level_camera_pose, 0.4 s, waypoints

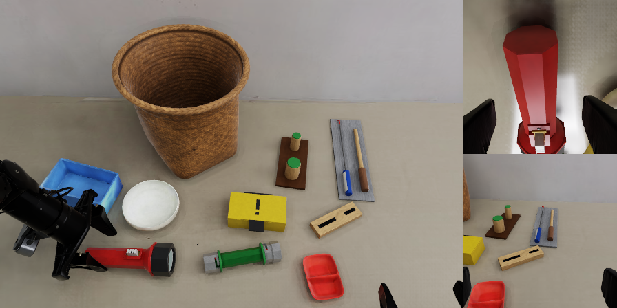R 263 537 185, -4 27 96, 100 2 3, 100. L -235 670 312, 46 89 -5, 8 1 100, 65. Camera 723, 0 78 63, 100 0 0
R566634296496527596600502503100 L441668328546589495508501600065

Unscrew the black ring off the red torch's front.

L440676328545589496507501600065
